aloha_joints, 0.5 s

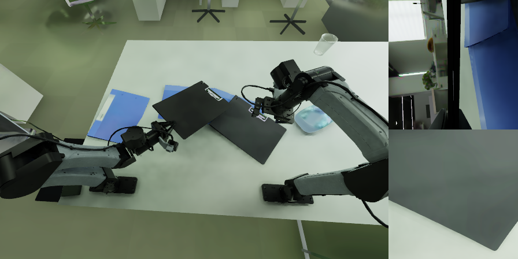R joints 22 85 81 -76 -3 33, 264 -259 191, 16 11 -98, -17 -97 -14, 98. L joints -49 76 12 53 -6 89, 247 121 138, 73 -66 -18, -13 13 -98, 6. Camera -85 -1 727, 46 4 -89, 5 -100 -2
[-0.852, 1.321, 0.206, 0.933, -0.108, 1.560, 0.06, 0.386, 1.476, 1.417, -1.321, -0.048, 0.576, 1.00]

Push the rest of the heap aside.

[-0.831, 1.163, 0.132, 0.820, -0.390, 1.499, 0.00, 0.598, 1.532, 1.276, -1.222, -0.015, 0.876, 1.00]
